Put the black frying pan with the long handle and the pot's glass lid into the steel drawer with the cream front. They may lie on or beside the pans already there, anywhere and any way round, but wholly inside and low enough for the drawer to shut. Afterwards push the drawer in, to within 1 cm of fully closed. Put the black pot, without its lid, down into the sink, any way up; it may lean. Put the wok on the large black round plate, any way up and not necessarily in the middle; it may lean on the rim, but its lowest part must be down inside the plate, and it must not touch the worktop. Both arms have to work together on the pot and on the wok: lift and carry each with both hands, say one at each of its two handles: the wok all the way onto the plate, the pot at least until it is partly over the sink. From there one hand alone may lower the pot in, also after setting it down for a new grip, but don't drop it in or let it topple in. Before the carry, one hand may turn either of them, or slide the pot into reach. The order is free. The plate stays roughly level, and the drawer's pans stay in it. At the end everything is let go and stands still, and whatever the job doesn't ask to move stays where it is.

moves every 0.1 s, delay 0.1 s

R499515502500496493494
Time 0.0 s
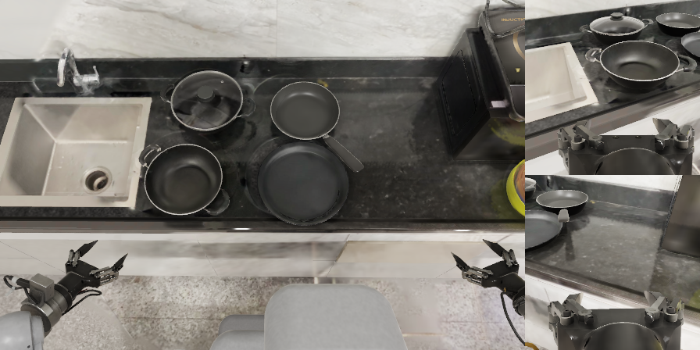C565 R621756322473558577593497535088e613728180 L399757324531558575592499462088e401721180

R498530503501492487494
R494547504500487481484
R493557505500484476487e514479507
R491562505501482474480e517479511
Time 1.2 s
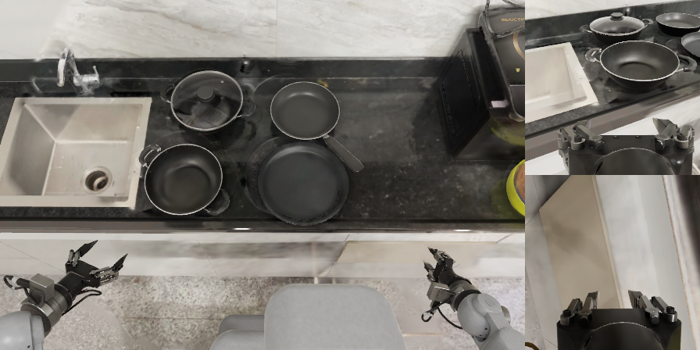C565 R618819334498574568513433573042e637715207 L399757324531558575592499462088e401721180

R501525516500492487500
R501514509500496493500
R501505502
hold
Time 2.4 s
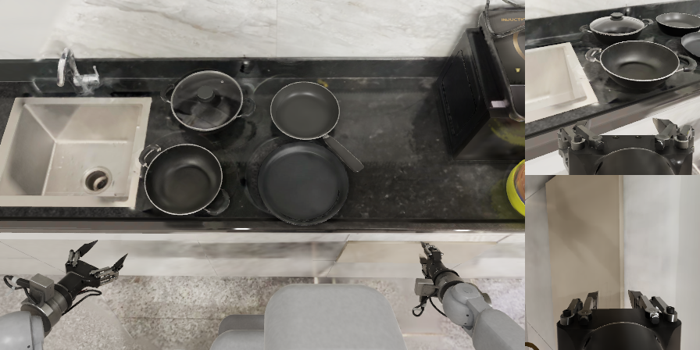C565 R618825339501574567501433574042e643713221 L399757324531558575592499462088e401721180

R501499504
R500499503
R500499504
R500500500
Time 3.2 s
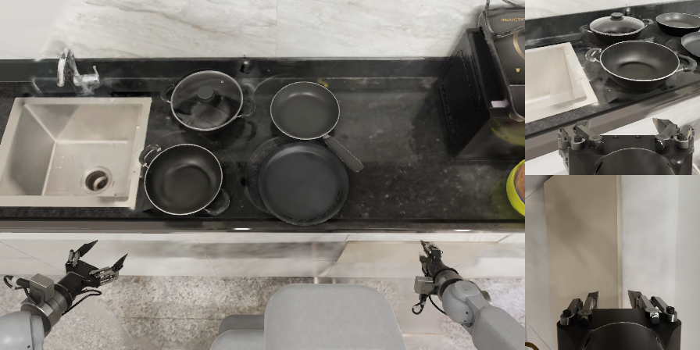C565 R618825340501574567501433574041e643713223 L399757324531558575592499462088e401721180

R500503500
R500507499499500500500
R500508499
R501506498
R501508493
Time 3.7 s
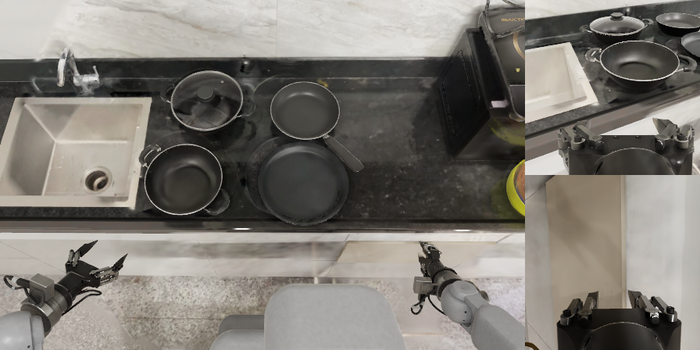C565 R618827340501574567501433574041e644713225 L399757324531558575592499462088e401721180

R501511490
R500515484
R501520478
R500500500500500500500
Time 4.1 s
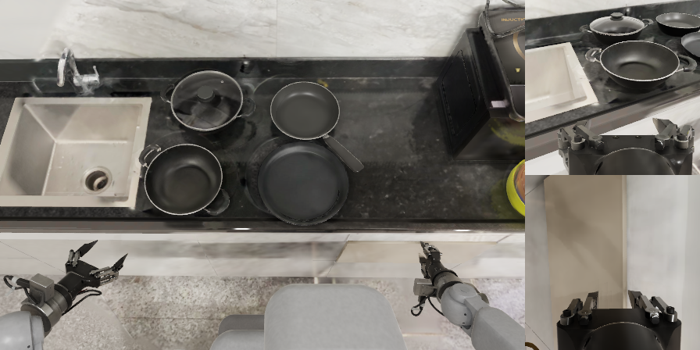C565 R618828339502571570500430571042e644713225 L399757324531558575592499462088e401721180

R500500500500500500500
R500501498
R500504495
R500501498
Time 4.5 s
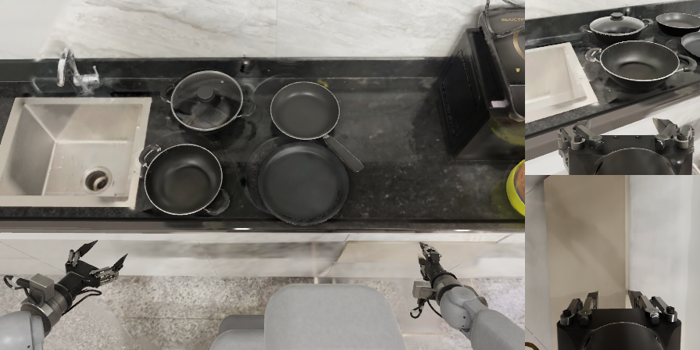C565 R618828339502571570500430572042e644713225 L399757324531558575592499462088e401721180

R500501498
R500506494497500500500
R499511490495500501500
R499516484496500501500
R500500500500500500500
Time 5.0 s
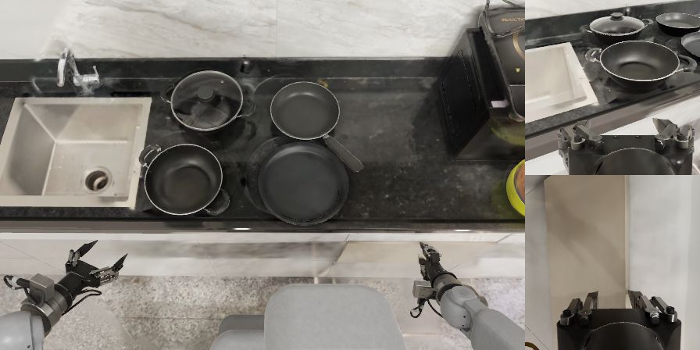C565 R618828339502571570501430571042e644713225 L399757324531558575592499462088e401721180

R500500500
R500497496
R500494499
R499495502e499500497
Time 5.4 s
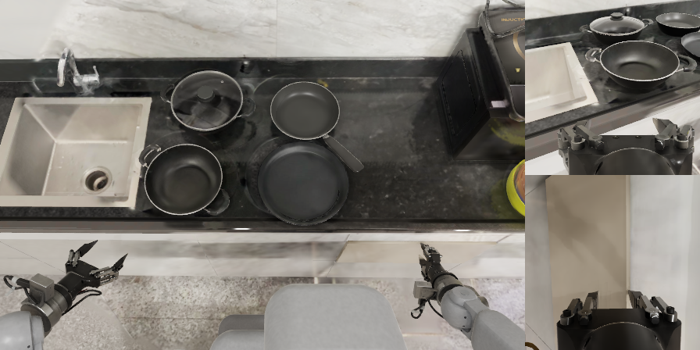C565 R619828338502572569501431572042e643713224 L399757324531558575592499462088e401721180

R498497503
hold
hold
R497501501499499501500
R496502502498499501500
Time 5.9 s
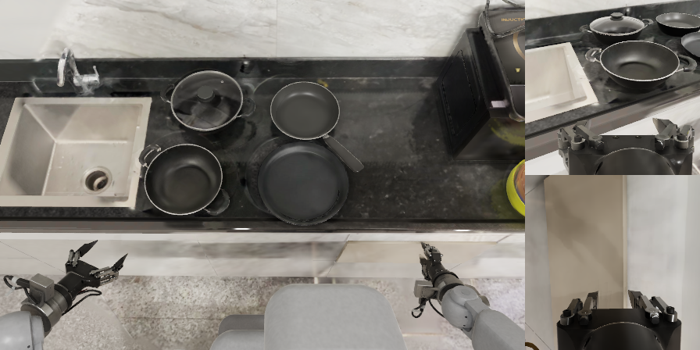C565 R618827339501573569501431573042e643713224 L399757324531558575592499462088e401721180

R499503502
R500504501
R501504500
R501504501
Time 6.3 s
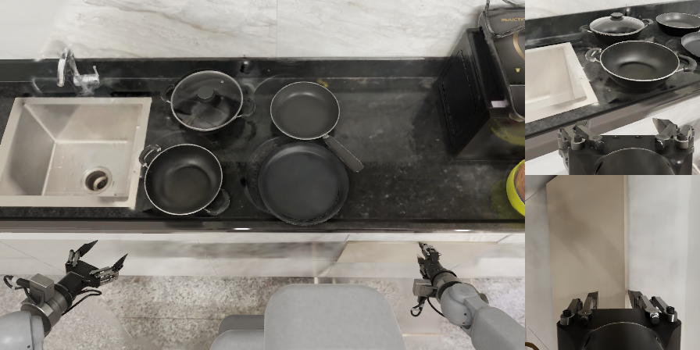C565 R617828340500573568501432573042e644712226 L399757324531558575592499462088e401721180

R500500500
R500500500500500500500
R499499503
hold
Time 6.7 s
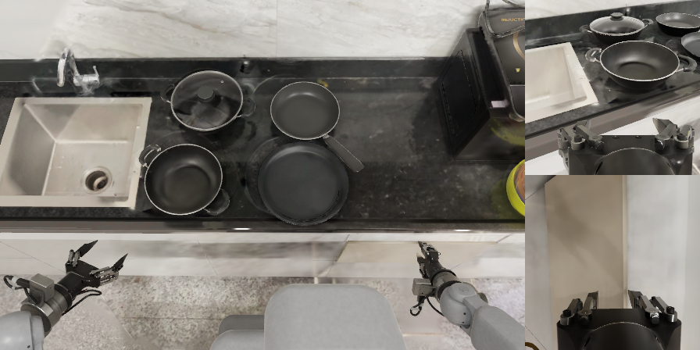C565 R617828340500573568501432573042e644712226 L399757324531558575592499462088e401721180

hold
R501502498
R501505495
R500507492
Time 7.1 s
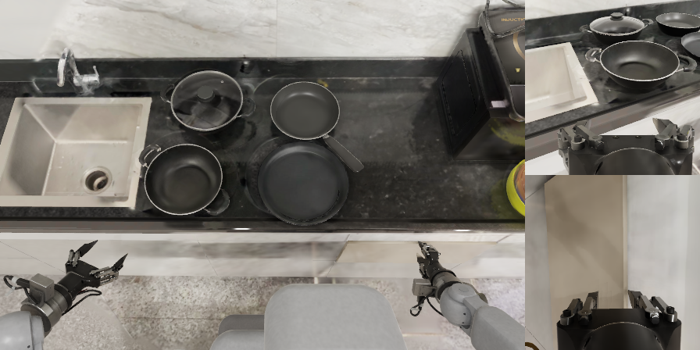C565 R617828340500572569501431572041e644712226 L399757324531558575592499462088e401721180

R500509489
R500509489
R501511487
R501513484
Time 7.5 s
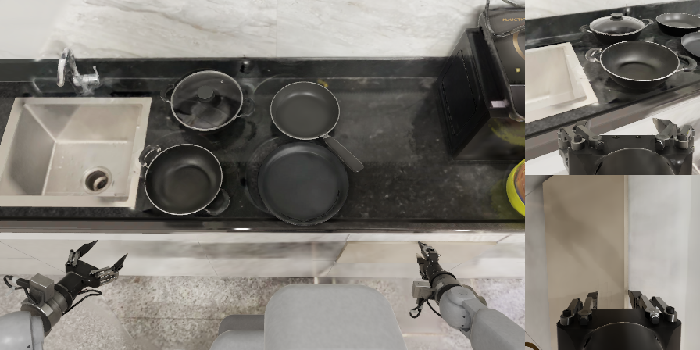C565 R617828340500571571500429571042e644712226 L399757324531558575592499462088e401721180

R501514484497500500500
R501516482496501500500
R501518479496501500500
R501518479495501501500
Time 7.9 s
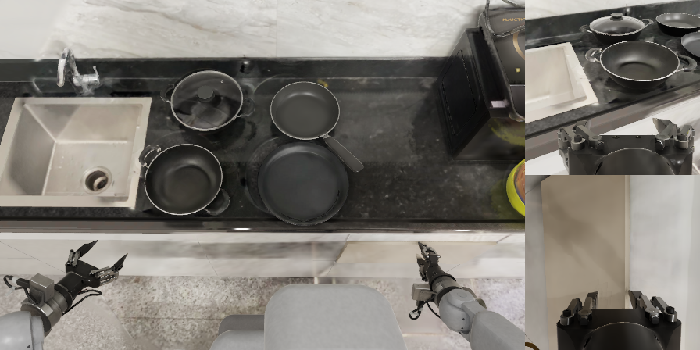C565 R617828339501569572500428569043e644712226 L399757324531558575592499462088e401721180

R501519478495500501500
R501520476494500501500
R501520476494501500500
R501520474494501500500
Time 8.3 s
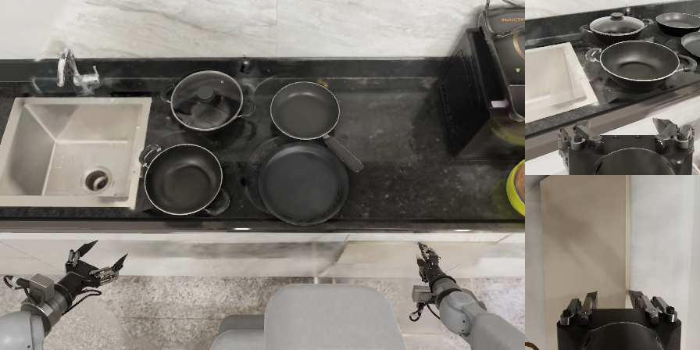C565 R617828339500568573499427568044e644713225 L399757324531558575592499462088e401721180

R501520473494501501500
R501520472493501501500
R501520472493501500507
R501520472493501500500
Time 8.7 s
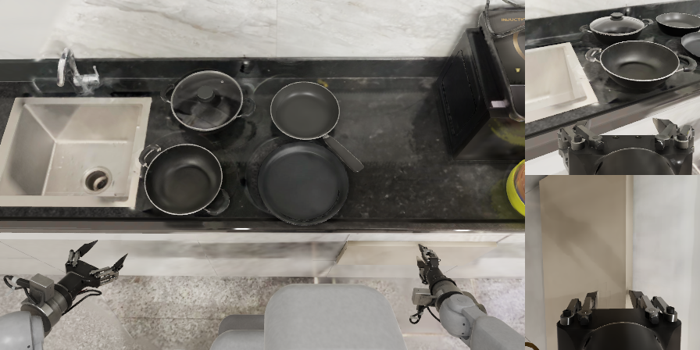C565 R617828337501568574499426568044e643713224 L399757324531558575592499462088e401721180

R501520474493501501500
R501520475493501501500
R501520476493501501500
R501520477493501501500
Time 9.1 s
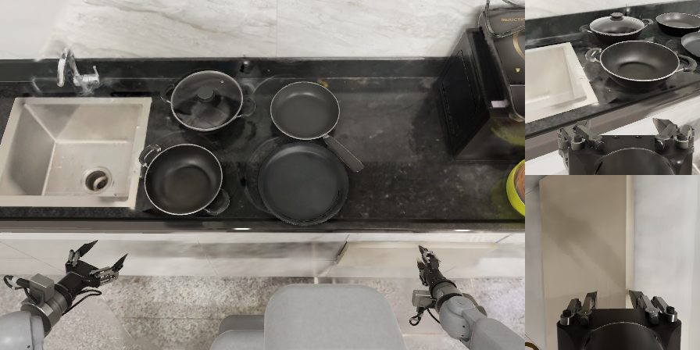C565 R617828337501568574499426568045e643713222 L399757324531558575592499462088e401721180

R501520477493501501500
R501520477493501501500
R501520477493501501500
R501520477493501501500
R501519473493501501500
R501518470493501501500
R501518468493501500500
R501517468493501500500
R501516469493501501500
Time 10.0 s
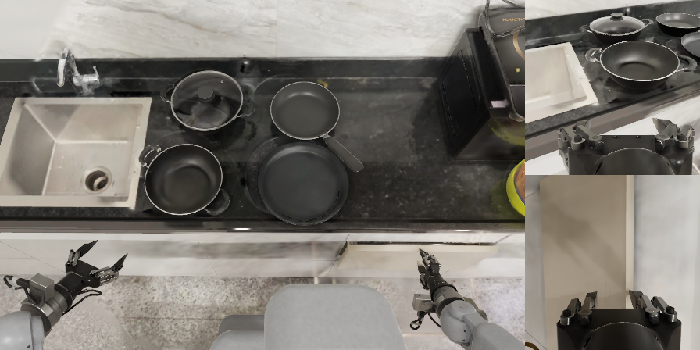C565 R617828333501568573499427568045e642713219 L399757324531558575592499462088e401721180

R501516471494501501500
R501516476494501500500
R501516479494501500500
R501516480494501501500
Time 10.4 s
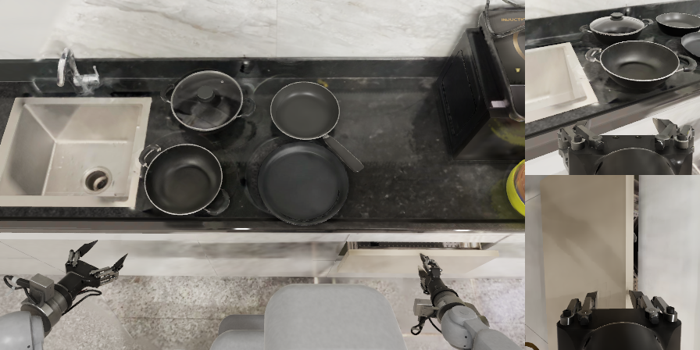C565 R617828330501568573500427568045e641712216 L399757324531558575592499462088e401721180

R501516481494500501500
R501516481494500500500
R501516481494501500500
R501516481494501500500
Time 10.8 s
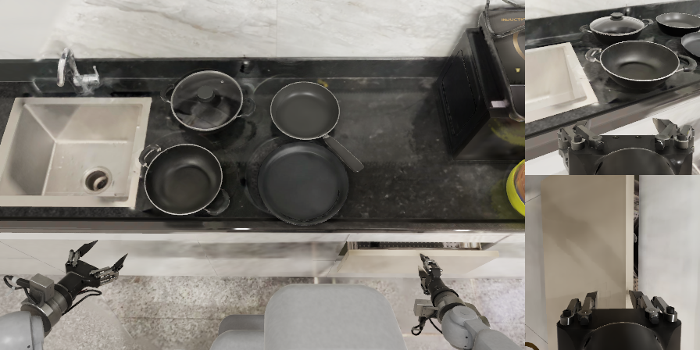C565 R617828330500569573499427569045e641712216 L399757324531558575592499462088e401721180

R501516481494501501500
R501516481494501501500
R500501489490501500508
R500487497486501500500
R500488509486501500514
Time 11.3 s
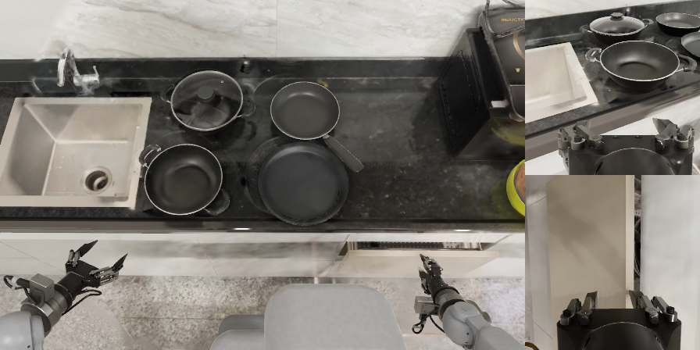C565 R617828328501577563501437577044e642711218 L399757324531558575592499462088e401721180

R498491524488500499509
R498502521488499499507
R501510511489500499500
R504517502492500499500
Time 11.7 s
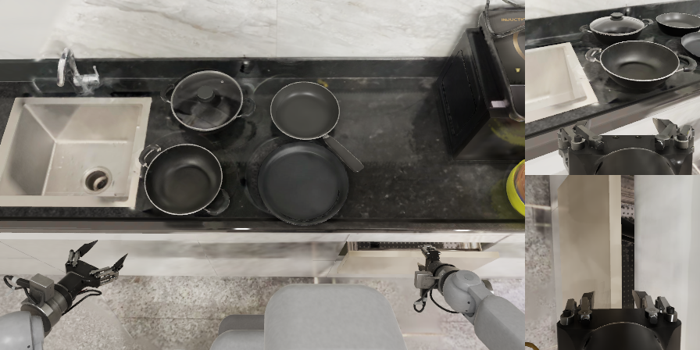C565 R617828334501587549501451587054e645709229 L399757324531558575592499462088e401721180

R503519500495500499500
R503512490497500500486
R502502483499500500486
R501500472499501500486
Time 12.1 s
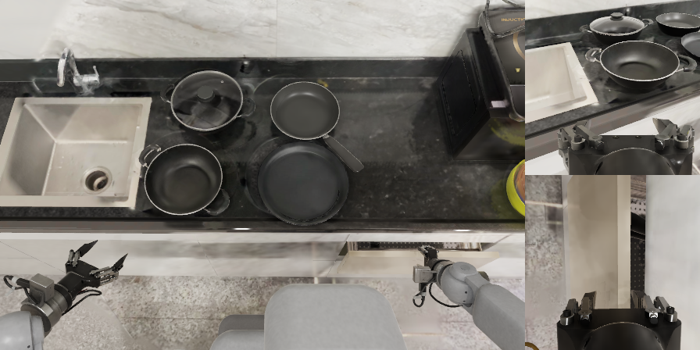C565 R618831333501589546500454589044e645708232 L399757324531558575592499462088e401721180

R499502463498500500493
R498504449497500501494
R498505440
R499505432497501501500
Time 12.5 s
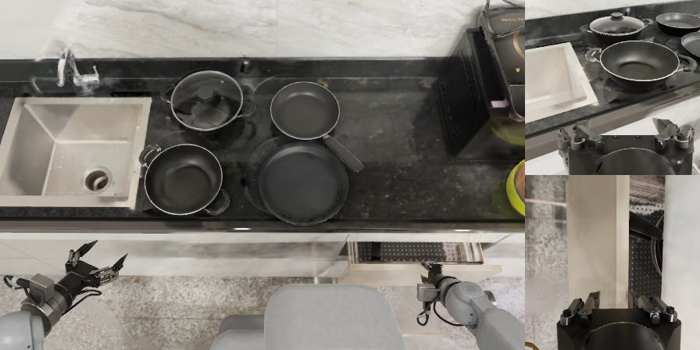C565 R618830318501588547500453588038e640708214 L399757324531558575592499462088e401721180

R499506429497501501500
R499506428497501501500
R499505428497501501500
R499505427497501501500
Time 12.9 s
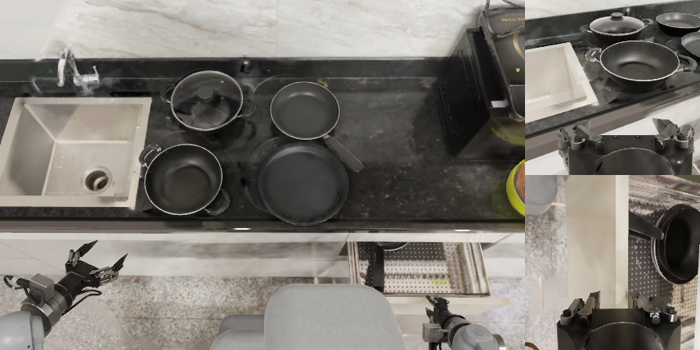C565 R617830292501588547500453588037e627702192 L399757324531558575592499462088e401721180

R499505427497501501500e456480451
R500505428497501500500e451483452
R500505429497501501500
R500504436
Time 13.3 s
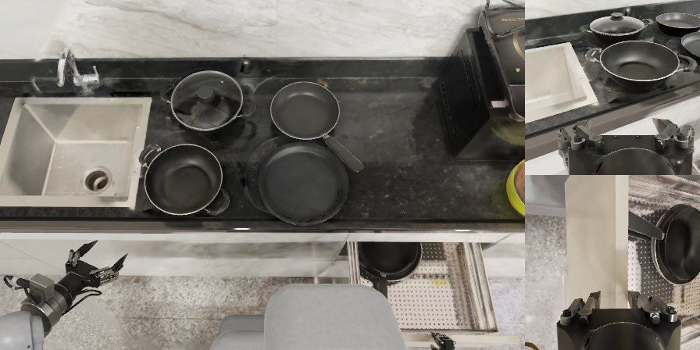C565 R617831266501588547500453588037e610694176 L399757324531558575592499462088e401721180

R501504441497501500500e458488473
R501504451e456498472
R501504461
R501502475
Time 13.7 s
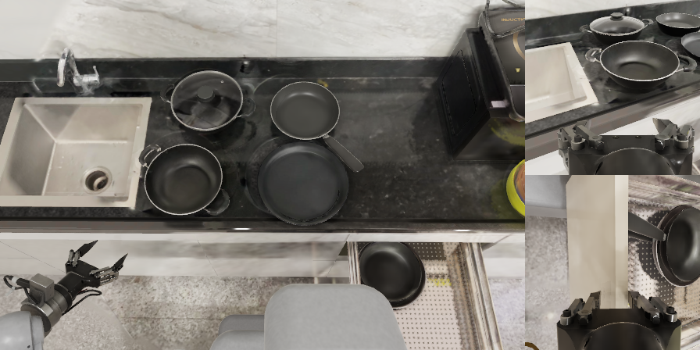C565 R616832247501589545500455589036e596690167 L399757324531558575592499462088e401721180

R501501484e474507486
R500500491e477510487
R502501496
R502501498
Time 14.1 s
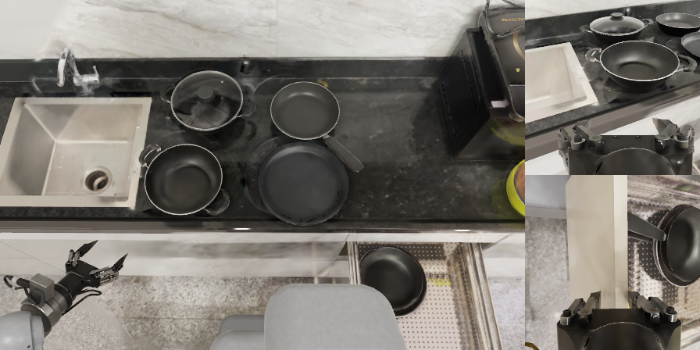C565 R616832244501589545501455589036e589689164 L399757324531558575592499462088e401721180

R501501497
R501501497
R501501497
R501501498
R501500498
R501483497500500500509
R501466497500500500509
R498450506500499500517e466472495
R494442516501497500513e459475494
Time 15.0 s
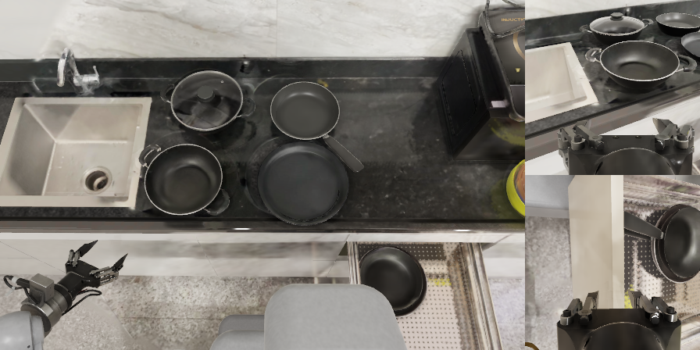C565 R616821242500590543501457590047e585682165 L399757324531558575592499462088e401721180

R490448539504494498508
R485458554504490498500
R480462563504489499500e510512499
R481464563504489498500e514523497
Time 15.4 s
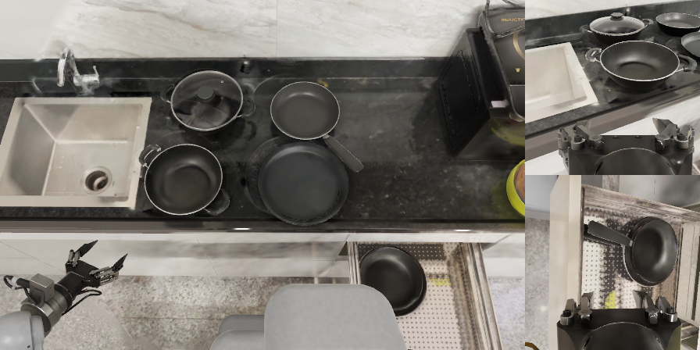C565 R613803258498590544491456589054e582678165 L399757324531558575592499462088e401721180

R481463567506488498500
R480464564505488499500
R480465562504488498500e543530512
R481465561504488498500e548540516
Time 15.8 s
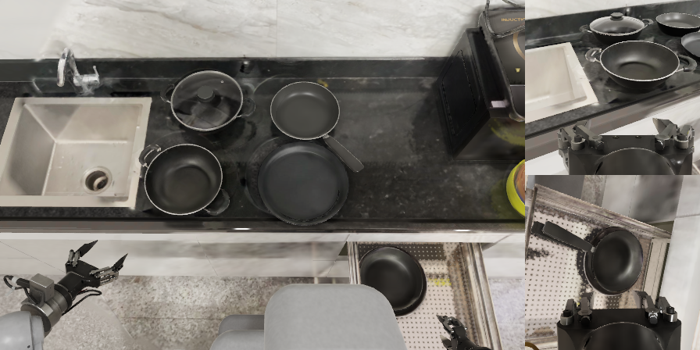C565 R608789283494588547477453585054e596685169 L399757324531558575592499462088e401721180

R481462565506488498496
R481464562504489498500
R480468561504489498500e561535550
R480470562504488498500e557540558
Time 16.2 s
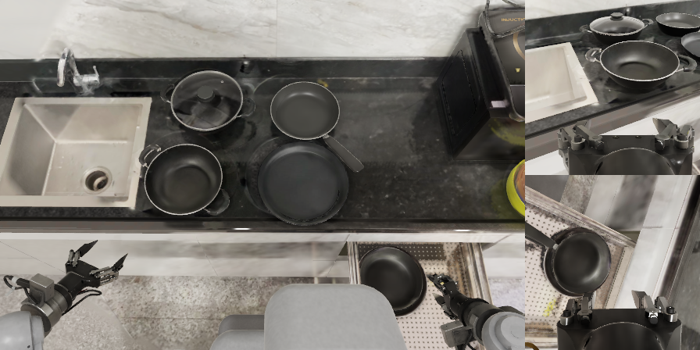C565 R602776308489586550463450578051e618696184 L399757324531558575592499462088e401721180

R477472565505489499500
R476476564505489498500
R473481562504489498500
R472484562504490499500
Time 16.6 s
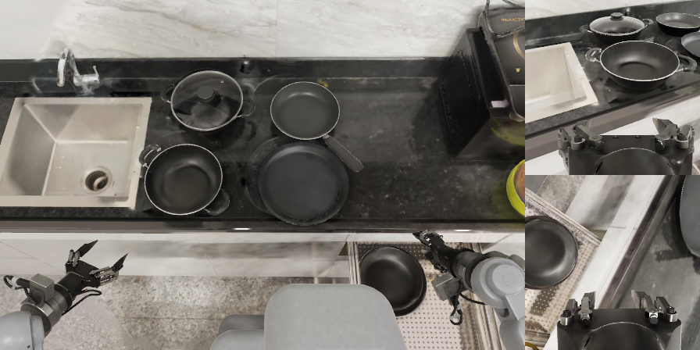C565 R594767334483584552449448568051e638704212 L399757324531558575592499462088e401721180

R471488562503490499500
R470491562503490499500
R469492563504490499500
R469494562503490499500
